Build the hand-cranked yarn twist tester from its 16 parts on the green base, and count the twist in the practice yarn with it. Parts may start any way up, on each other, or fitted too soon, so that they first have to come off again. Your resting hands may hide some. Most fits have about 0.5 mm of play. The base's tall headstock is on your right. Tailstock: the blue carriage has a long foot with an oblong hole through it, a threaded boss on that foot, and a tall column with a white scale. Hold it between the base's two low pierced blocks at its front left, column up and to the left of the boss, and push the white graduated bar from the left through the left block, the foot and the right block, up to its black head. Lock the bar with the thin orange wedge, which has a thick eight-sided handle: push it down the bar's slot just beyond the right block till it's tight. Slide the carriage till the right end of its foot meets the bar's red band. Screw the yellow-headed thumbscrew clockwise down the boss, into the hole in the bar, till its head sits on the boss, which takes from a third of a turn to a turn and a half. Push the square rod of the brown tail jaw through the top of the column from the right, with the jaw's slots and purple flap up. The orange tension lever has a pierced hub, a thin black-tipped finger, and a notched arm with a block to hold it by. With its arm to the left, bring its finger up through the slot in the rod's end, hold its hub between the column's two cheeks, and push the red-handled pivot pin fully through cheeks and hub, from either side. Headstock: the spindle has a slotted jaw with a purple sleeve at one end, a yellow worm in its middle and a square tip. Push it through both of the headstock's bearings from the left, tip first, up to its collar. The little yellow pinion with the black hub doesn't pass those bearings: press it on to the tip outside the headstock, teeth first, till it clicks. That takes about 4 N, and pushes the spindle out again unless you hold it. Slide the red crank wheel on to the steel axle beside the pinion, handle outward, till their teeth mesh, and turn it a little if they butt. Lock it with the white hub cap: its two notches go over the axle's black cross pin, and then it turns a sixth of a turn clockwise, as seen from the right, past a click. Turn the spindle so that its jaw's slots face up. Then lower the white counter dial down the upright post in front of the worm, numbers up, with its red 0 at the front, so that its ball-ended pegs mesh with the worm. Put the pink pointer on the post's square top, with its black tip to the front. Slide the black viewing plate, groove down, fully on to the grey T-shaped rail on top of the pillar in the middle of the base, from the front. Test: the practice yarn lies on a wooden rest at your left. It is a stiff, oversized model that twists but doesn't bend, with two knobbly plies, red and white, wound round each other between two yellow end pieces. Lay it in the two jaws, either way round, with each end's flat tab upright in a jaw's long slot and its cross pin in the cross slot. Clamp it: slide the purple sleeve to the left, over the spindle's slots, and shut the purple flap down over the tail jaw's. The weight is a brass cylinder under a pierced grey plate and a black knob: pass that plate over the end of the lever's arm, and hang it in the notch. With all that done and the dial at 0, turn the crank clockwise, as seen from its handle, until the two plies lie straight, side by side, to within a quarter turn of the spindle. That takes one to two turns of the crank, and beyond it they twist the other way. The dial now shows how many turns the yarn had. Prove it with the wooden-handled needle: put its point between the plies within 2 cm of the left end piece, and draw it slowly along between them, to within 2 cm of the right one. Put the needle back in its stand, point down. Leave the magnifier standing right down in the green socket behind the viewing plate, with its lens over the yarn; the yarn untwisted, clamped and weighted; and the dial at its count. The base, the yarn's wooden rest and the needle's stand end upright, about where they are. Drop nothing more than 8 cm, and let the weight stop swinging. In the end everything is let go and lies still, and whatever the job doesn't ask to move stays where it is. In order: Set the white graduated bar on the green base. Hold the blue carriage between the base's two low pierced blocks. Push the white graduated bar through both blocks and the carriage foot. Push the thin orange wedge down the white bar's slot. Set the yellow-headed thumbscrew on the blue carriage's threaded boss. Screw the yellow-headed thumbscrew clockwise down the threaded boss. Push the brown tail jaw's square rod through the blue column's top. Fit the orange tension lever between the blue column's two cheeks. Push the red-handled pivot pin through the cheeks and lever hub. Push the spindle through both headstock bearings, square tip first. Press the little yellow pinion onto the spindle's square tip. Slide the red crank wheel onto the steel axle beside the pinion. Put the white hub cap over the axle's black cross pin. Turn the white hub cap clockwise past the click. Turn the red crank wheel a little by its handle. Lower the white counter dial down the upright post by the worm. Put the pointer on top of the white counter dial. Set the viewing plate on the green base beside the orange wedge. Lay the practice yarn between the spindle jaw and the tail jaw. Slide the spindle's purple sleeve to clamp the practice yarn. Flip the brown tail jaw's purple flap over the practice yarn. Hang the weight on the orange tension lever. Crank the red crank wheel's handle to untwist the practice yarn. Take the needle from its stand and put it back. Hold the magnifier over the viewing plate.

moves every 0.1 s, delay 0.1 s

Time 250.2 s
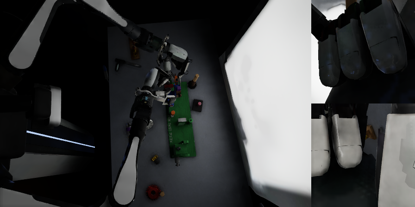C573 R512696335545588516510513401015 L522693344508516402600501509010

R500500500
hold
hold
hold
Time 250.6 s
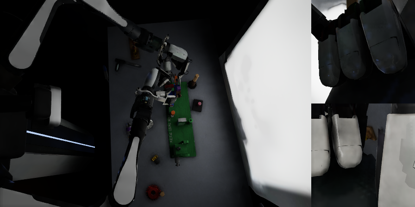C573 R513696335546588516510513401015 L522693343508515402600501508010

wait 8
R503500500
R504500500
R505500501
R504500500
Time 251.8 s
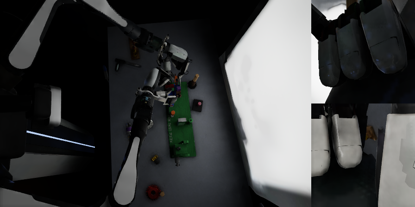C573 R513696335545588517510514401015 L522693343508515402600501509010

R504500500
R504500500
R504499500
R504499499
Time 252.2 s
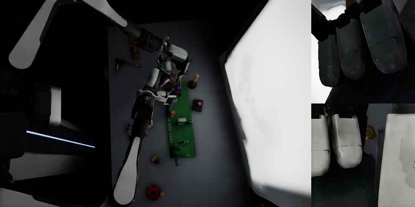C573 R513696336545588517510514401015 L522693344509515402600501509010

R504499499
R504499499
R504498499
R504498499
R504498499
R504498499
R500500500500500500490
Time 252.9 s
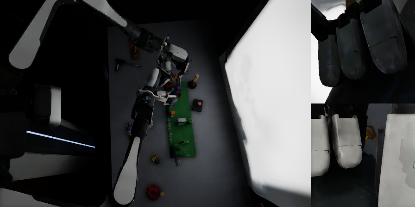C573 R513696336544588517510514401015 L522693344509516402600501509010

hold
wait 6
R500500500500500500517
R501500500500500500517
R501500500500500500514
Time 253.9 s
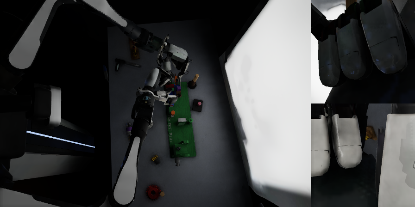C573 R514696335545588516510513401016 L522693344508516402600501508010

R497501501500500501509
R493502503500499501507
R494502502500499501505
R494502502500499501505
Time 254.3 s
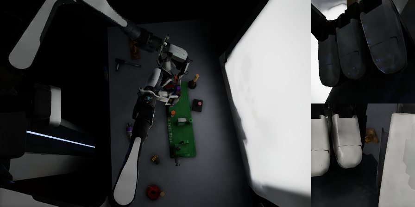C573 R516695335546587517509514401022 L522693343508516402600501508010

R496502502500499501505
R497501501
hold
hold
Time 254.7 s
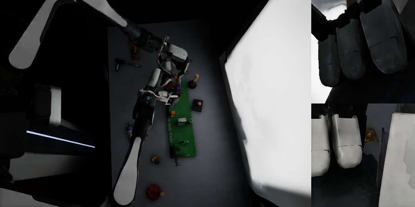C573 R515695335546587517510514401022 L522693343508516402600501508010

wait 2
R491500500
R485500499
R481501500
R487502500
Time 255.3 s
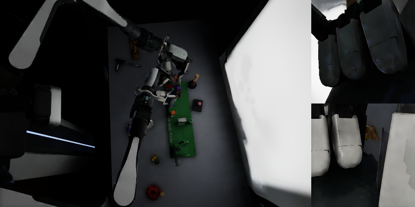C573 R512694335546587517510514401023 L522693344508516402600501508010

R490502499
R493501498
R492501498
R491501498
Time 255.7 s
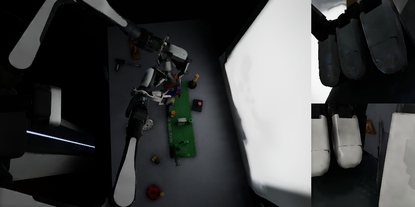C573 R508695335546587517510514401023 L522693344508516402600501508010

R492501498
R492501499
R494501499
R497501499
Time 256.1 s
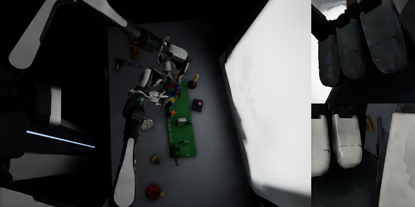C573 R505695335546587517510514401023 L522693344508516402600501508010

hold
hold
hold
L500500500500500500524
L500500500500500500524
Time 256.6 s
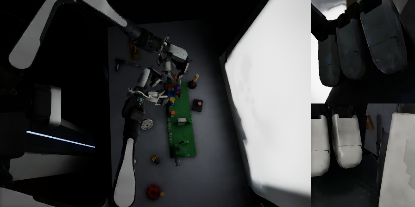C573 R504695335546587517510514401023 L522693344508516402600501508010

L500500500500500500517
L500500500500500500511
L500500500500500500508
L500500500500500500506
